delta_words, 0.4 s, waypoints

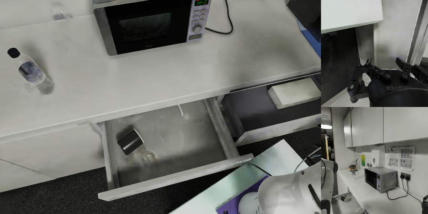R 659 834 300, -18 68 71, -15 -73 67, 88. Camera 1118, -1 89 46, 100 1 0

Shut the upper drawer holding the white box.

R left 7 down 11 away 42 tipaway 1 tipright 1
